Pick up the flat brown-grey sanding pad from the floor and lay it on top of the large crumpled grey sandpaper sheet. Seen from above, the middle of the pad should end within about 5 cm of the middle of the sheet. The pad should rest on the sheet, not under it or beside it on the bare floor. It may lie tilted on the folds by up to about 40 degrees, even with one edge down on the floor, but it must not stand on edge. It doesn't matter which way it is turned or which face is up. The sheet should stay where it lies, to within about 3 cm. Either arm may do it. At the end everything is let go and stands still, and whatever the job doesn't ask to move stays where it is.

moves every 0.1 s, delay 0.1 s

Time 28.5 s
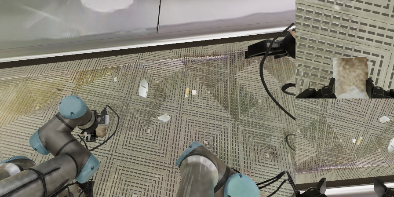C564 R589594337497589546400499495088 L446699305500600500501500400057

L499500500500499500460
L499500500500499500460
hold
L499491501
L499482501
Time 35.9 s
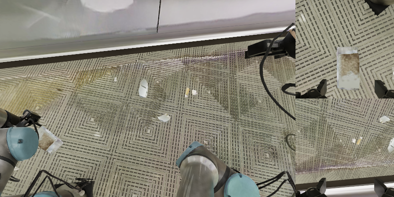C564 R589594337497589546400499495088 L390667293500600500441500419087

done
